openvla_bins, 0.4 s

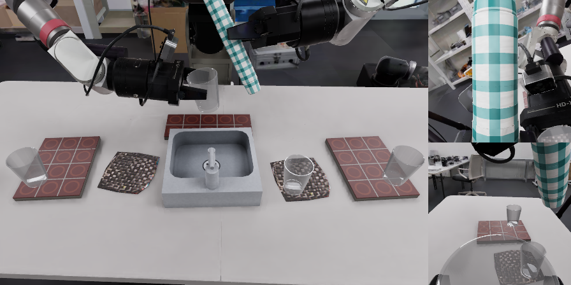R -25 -129 649, 100 9 4, -4 68 -73, 66. L 34 -202 536, -98 19 -7, -12 -26 96, 32. Camera 600, 0 -72 -69

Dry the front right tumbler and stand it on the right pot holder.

118 126 127 128 137 138 74 139 142 132 92 125 101 0
